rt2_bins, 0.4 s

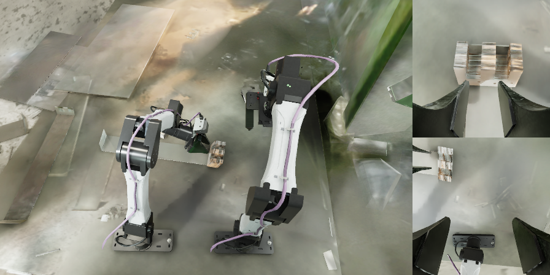R 279 -211 302, 46 2 -89, 0 -100 -2, 87. L 353 -38 62, -11 -91 -40, -99 12 0, 40. Camera -192 -24 925, 56 -1 -83, 2 -100 2

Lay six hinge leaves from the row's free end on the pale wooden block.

0 128 128 128 128 128 128 0 129 128 128 128 128 128 140
